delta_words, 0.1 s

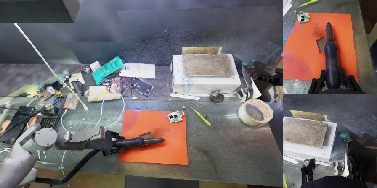R 391 433 312, -17 58 79, 98 3 20, 72. L -123 599 126, 82 57 6, 8 0 -100, 33. Camera 631, -7 86 50, 100 8 0

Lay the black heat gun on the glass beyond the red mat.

L left 3 up 16 away 1 tipaway 0 close 33
